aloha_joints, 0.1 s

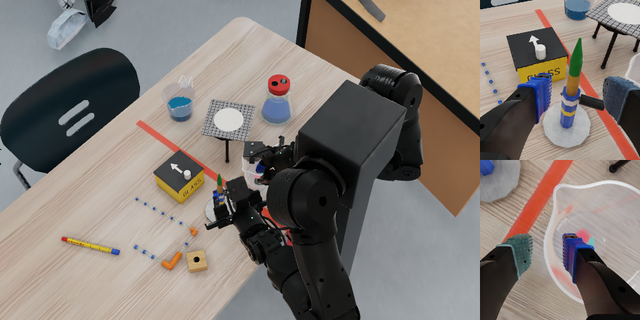R joints -14 11 -33 110 -5 0 -54, 217 -47 82, 49 20 -85, 52 -85 10, 25. L joints 38 -22 9 114 -8 -6 -3, 220 78 167, 85 -41 -34, -44 -90 1, 42. Camera -186 544 1206, 35 -44 -83, -78 -63 1
[0.670, -0.384, 0.160, 1.991, -0.144, -0.113, -0.060, 0.45, -0.244, 0.194, -0.570, 1.922, -0.094, 0.000, -0.943, 0.27]

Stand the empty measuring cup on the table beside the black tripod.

[0.670, -0.384, 0.160, 1.991, -0.144, -0.113, -0.060, 0.45, -0.244, 0.194, -0.570, 1.922, -0.094, 0.000, -0.943, 0.24]
